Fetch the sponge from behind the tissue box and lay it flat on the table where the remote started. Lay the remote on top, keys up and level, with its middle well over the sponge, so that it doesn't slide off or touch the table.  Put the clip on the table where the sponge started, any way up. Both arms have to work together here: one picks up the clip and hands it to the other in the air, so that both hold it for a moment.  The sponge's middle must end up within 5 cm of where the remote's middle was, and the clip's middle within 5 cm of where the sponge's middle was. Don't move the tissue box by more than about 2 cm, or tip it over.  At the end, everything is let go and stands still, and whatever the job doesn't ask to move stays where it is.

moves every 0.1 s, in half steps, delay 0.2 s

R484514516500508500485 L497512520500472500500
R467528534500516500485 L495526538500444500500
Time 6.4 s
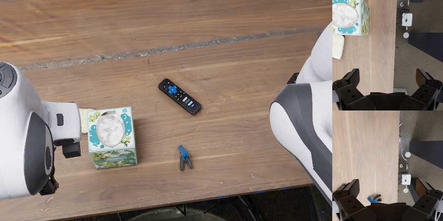C564 R566708342500600502514502401085e584623225 L444708321501600501517501401085e461624205

R442552559498524500489 L493536552498434500500
R430560571498530500500 L495534554498432500500
R425564577500532500500 L495528552500432500500
R427562577500534500500 L495530550500432500500
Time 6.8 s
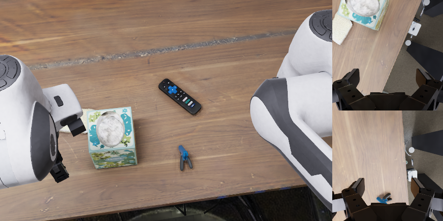C564 R556717352500600502497502400070e580619238 L442714330501600501560500420085e463620215

R429562575498534502500 L495532550500432500500
R427562577498534502500 L493532552498432500500
R425562577500534500500 L495532552498432500500
R427562577500532498500 L495532552498432500500
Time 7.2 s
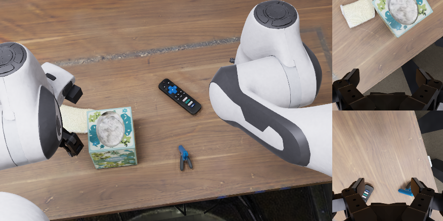C564 R540730367499600501471501404070e574617264 L441721340501600501592500462085e463617229

R427564577498532500500 L495532552500432502500
R429564579498534500500 L493532550500432502500
R429566577500534500500 L493532550500432502500
R427566573500532498500 L493532550498432500500
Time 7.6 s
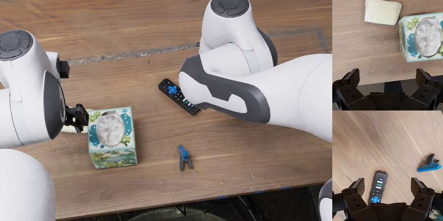C564 R525744383499600500447500415070e568623288 L440728350500600501599500514085e460617242

R441564563500524498500 L493534552498432500500
R452560554498514498500 L491536551500432500500
R473550535500506500500 L493538548500432502500
R485544522 L494538546500432502500
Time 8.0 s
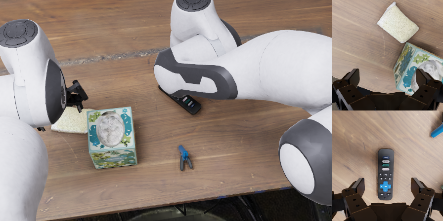C564 R511758396500600500433500426070e562634305 L438735360500600501578499563085e454618255

R497522508 L496538546498432500500
R497506504 L494540546500432500500
R500496502 L492546543500448500500
L494550544500462502500
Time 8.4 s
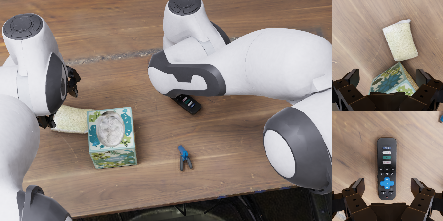C564 R509764398499600500433500426070e560639311 L437743369501600500535500594085e448622267

L494566542498480500500
L494578544
L496570528
L496554514
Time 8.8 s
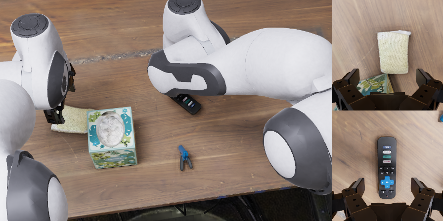C564 R509763398500600500433500426070e560638311 L437757378501600500520500598085e443627278

L497520504
L500506502
L498500502
hold
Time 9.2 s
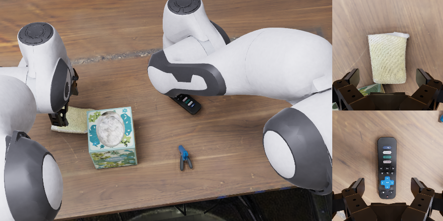C564 R510763398500600500433500426070e560639311 L436763379501600500520500598085e440632285

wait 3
R502520500 L490520503500492500500
R504542499 L481540504500484500500
R504554499 L483554506500490500500
R502548500 L493552505
R500534502 L499542504
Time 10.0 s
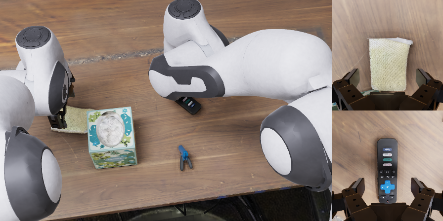C564 R510771398500600500433500426070e559641313 L433770379500600499512501599085e439634288

R498532502 L500538502
R500530502 L498534502
R500528502 L500530502
R500520502 L500522502
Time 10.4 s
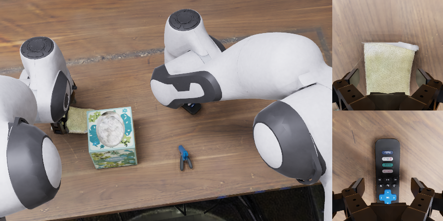C564 R510778398500600500433500426070e558645316 L433779380500600499513501599085e438639292

R498516502 L500520502
R498508502 L500510502
hold
hold
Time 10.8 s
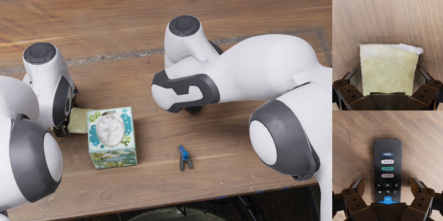C564 R510782398500600500433500426070e557647318 L433783380500600499513501599085e437641295

hold
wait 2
R500496500500500500460 L498498500502500500460
R500492500500500500460 L500498500502500500460
R500492500500500500460 L500500498500500500460
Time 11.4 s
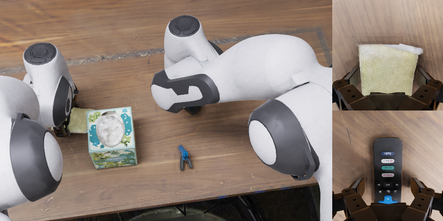C564 R510782398500600500433500426066e557647318 L433783380500600500513500599081e437641295

R502496498498500500460 L500500500500500500460
R500500498498500500460 L500500500500500500460
R500500498500500500461 L500500502500500500460
R500500500500500500462 L500500502500500500460
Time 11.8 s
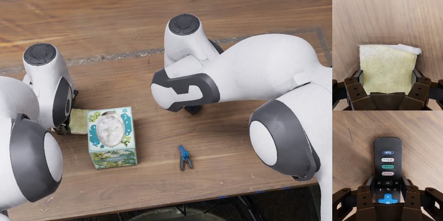C564 R510781398500600500433500426038e557646317 L433782380500600500513500599064e437641295

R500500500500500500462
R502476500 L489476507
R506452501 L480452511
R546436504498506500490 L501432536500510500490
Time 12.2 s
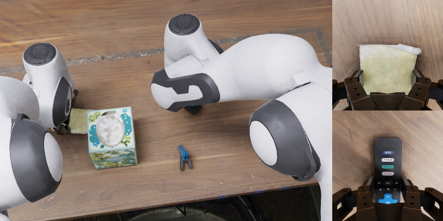C564 R510780398500600500433500426038e558645316 L432782380500600500512500599064e438640294

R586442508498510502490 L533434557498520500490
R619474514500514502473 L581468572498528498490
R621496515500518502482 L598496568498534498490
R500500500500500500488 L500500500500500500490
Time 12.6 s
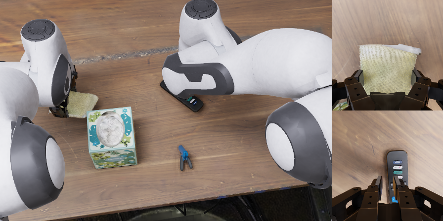C564 R527768401500600500427500432012e562639312 L439768391500600500526500597064e440639293

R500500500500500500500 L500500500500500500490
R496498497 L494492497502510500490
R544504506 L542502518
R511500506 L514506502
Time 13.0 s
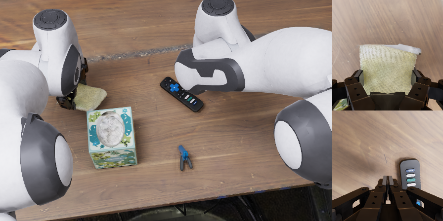C564 R532769401501600499424500435002e564638311 L443769394500600501533499595064e441640295

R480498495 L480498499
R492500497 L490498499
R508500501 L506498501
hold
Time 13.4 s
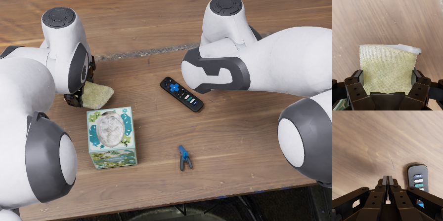C564 R533769401500600500424500435002e566638311 L445770394500600500532500595064e442641296

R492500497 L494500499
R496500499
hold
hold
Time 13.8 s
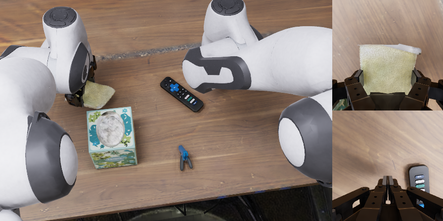C564 R533769401500600500424500435002e566638312 L445770394500600500532500595064e442641296

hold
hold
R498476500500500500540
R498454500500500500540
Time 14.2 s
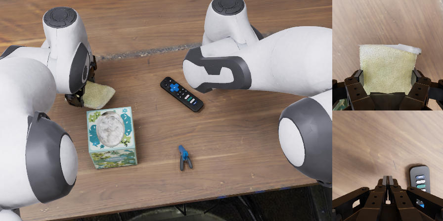C564 R533769402500600500424500435002e566637311 L445770394500600500532500595064e442641296

R462452497500496500540
R426472494500490500540
R410500494500490500540
R428506498500494500539
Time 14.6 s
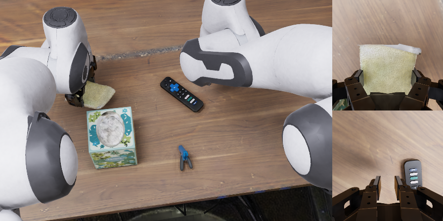C564 R525761401500600500427500432031e565635309 L445770394500600500532500595064e442641296

R457510502500496500530
R467514502500498498521
R484512502500500498513
R494504503
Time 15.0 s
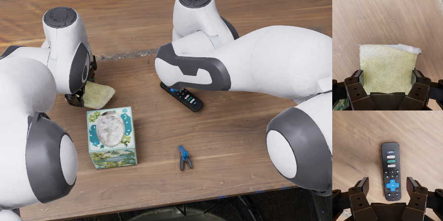C564 R513763400500600500430499429066e560638310 L445770394500600500532500595064e442641296

R505498505
hold
hold
hold
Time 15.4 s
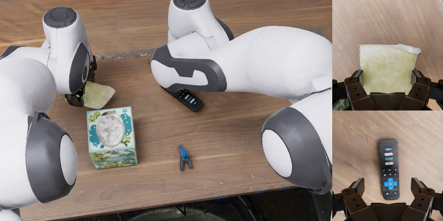C564 R513763401500600500429500429070e559639311 L445770394500600500532500595064e442641296

R497520495500492500500
R495540493500484500500
R494554497502490500500
R497550504
R499540504
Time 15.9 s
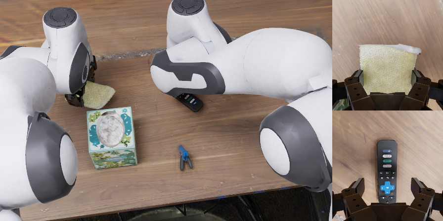C564 R512770399500600499435500424070e559641313 L445770394500600500532500595064e442641296

R498536502
R499532504
R499528504
R499520504
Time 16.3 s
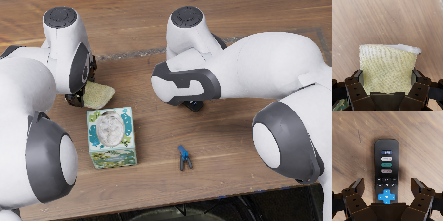C564 R512778399500600500435500424070e557645316 L445770394500600500532500595064e442641296

R499518504
R499510504
R499504504
hold
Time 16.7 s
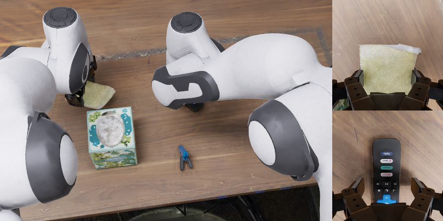C564 R512781399500600500435500424070e557647318 L445770394500600500532500595064e442641296

hold
hold
hold
hold
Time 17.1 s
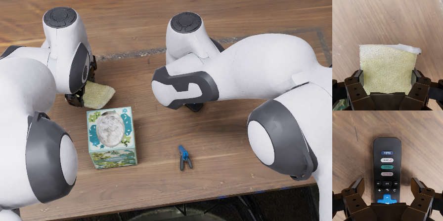C564 R512781400500600500435500424070e556647318 L445770394500600500532500595064e442641296

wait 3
R500502500500500500460
R500504500500500500460
R500504500500500500460 L500498500
R500502500500500500460
R500500500500500500460
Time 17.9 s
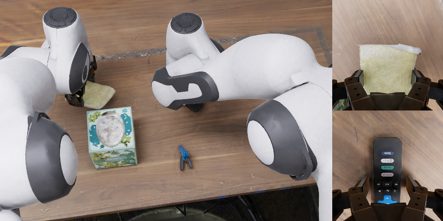C564 R512782400500600500435500424048e556647318 L445769394500600500532500595064e442641296

R500498500500500500461
R502500500500500500462
R500498500500500500462
R502470500 L522500517500508500490
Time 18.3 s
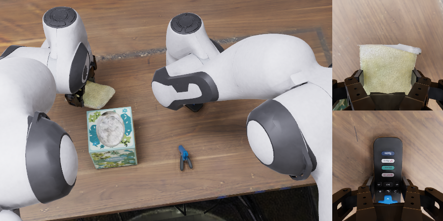C564 R512782400500600500435500424038e556647317 L445769394500600500532500595064e443641296

R506442501 L542500534500514500490
R546428502498506500490 L581502541498524500490
R582440503498512502490 L600504536498532500490
R616476508498516502490 L614502522500534500490
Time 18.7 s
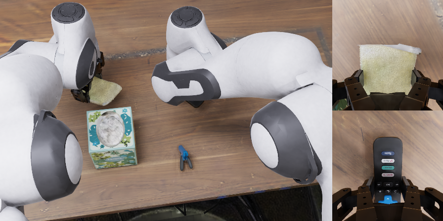C564 R514772400501600501433501426038e559643315 L454769399500600500543500590064e446643299

R618496508500520502490 L613500513500534500490
R610504509500520502490 L611502503498534500490
R610500509500518502490 L611502501500534500490
R598496507500516500490 L611502497500534502490
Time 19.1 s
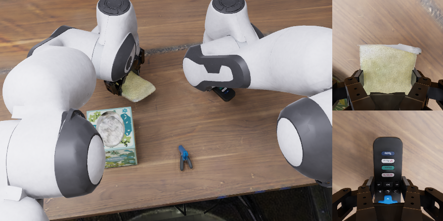C564 R540769403500600500423500436038e567638312 L479769402501600500566500575064e453647302

R586498508500514500490 L612502495500532502490
R556500504500510502490 L593516499500526500490
R544498504500508502490 L575532500500522500490
R522498501 L538552501500512500490
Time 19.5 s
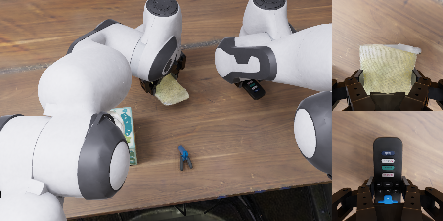C564 R559769405500600500416500445038e572636311 L503770400500600500582500557064e461651305

R504498499 L520556505
R494498497 L501546506
R496498497 L499534506
L501514504
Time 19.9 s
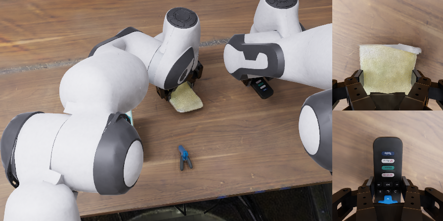C564 R561769405500600500415500447038e573636311 L509781400500600499585500553064e464656308

L502504502
hold
hold
hold
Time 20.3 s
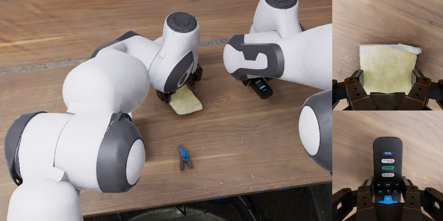C564 R561769405500600500415500447038e573636311 L509782400500600499585500553064e465658309

hold
L500502502500500500521
L500500502500500500521
L500500502500500500521
L500500502500500500513
L500474500500500500505
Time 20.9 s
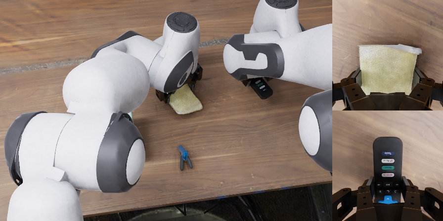C564 R561769405500600500415500447038e573636311 L509782400500600500585500553080e465657309

L500446500
L495408493
L487394488
L476408481503516490500
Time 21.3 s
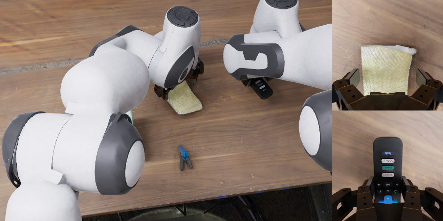C564 R561769405500600500415500447038e573636311 L509772401500600500585500553085e463652306

L471428478509530481500
L460446470514544470500
L454448469519554464500
L456450468519552464500
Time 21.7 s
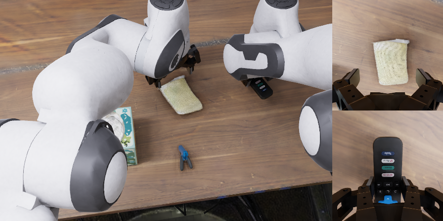C564 R561769405500600500415500447038e573636311 L503755398512599505593487533085e456641296

L473470476511532479500
L479472477511532479500
L494480485508526485500
R474500496 L465468477511532475500
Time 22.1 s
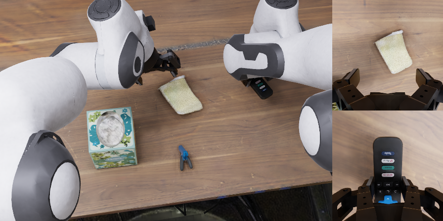C564 R561769405500600500415500447038e573636311 L496747393532594509595467501085e444634288

R447498491 L456460470518550470500
R407496485 L453444463520558460500
R391494483 L441448462519558462500
R385492482 L454448465519556462500
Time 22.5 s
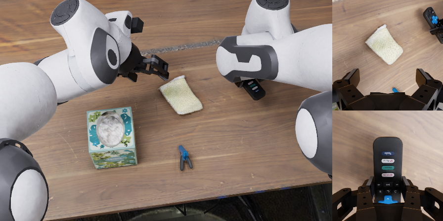C564 R550768403499600500415499447038e570636310 L487740388553585505581452468085e433633283

R389492483 L460450470519556464500
R397494486 L456448470519556464500
R403498489 L450448469519556464500
R420508491 L450452469519556466500
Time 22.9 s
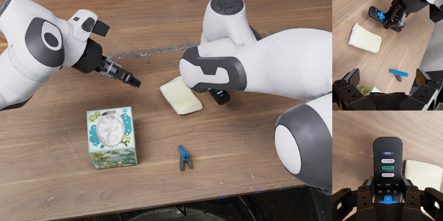C564 R526766399499600500415499447038e562637309 L476729381573568489544442432085e418638279

R430514492 L454452469519556466500
R458532496 L461458476516546472500
R478544501 L466466481511536479500
R497540506 L487482492505518491500
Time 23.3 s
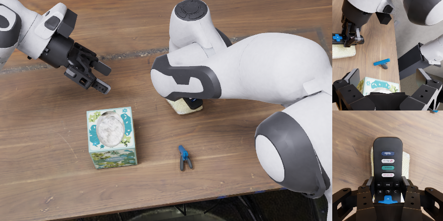C564 R510769396499600499415499447038e556640310 L466719375579552468500447415085e408647282

R501530506 L502492500502506498500
R499510504 L506500499
R500504502 L503500496
hold
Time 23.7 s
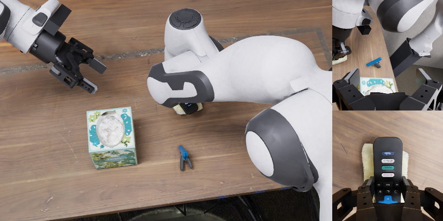C564 R510775397499600499415499447038e555643313 L464717374578550462490450414085e406651284

hold
hold
hold
hold
hold
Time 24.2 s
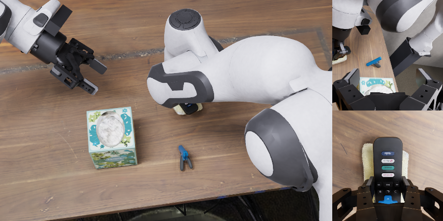C564 R510775397500600500415500447038e554643313 L464717373578550463490450414085e406650284

hold
hold
R500500500500500500516
R500500500500500500516
R500498500500500500516
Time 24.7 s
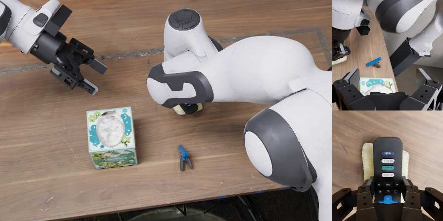C564 R510775397500600500415500447038e554643313 L464717373578550463490450414085e406650284

R500498500500500500509
R500470500
R500442498
R502408474500510500500
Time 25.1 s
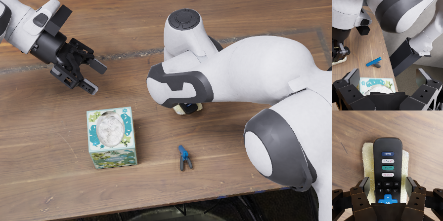C564 R510774397500600500415500447054e555641311 L464717373578550463490450414085e406650284

R503398448500520500500
R503430406500522500500
R504464381500520500500
R506498368500520500500
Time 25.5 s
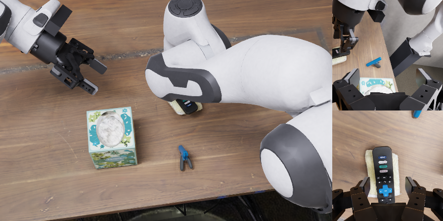C564 R510755388500600500410500457054e558631300 L464717373578550463490450414085e406650284

R507500374502520502500
R507498390500518502500
R505498402500516502500
R502508430502510500500
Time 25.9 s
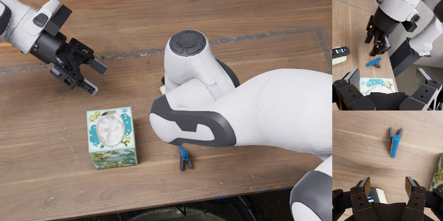C564 R511754362500600500404500471054e562622284 L464717373578550463490450414085e406650284

R501516448502506500500
R503512478
R503502496
R499496504
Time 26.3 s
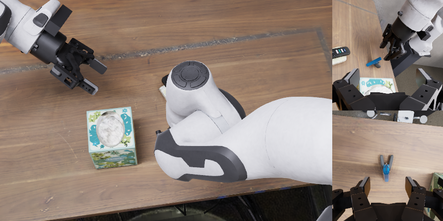C564 R512757350501600500403501476054e565620277 L464717373578550463490450414085e406650284

hold
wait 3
R505518497500496500500
R505538495500492500500
R502550498
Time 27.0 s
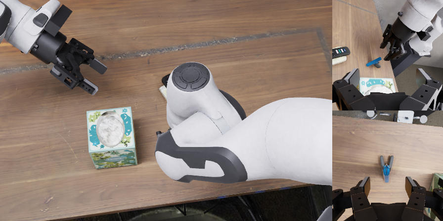C564 R512757350501600500403501475054e564620278 L464717373578550463490450414085e406650284

R500546502
R499532504
R500528502
R498524502
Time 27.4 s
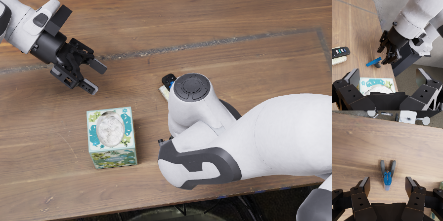C564 R513766350500600500404500473054e562622283 L464717373578550463490450414085e406650284

R498522502
R497512504
R499504504
hold
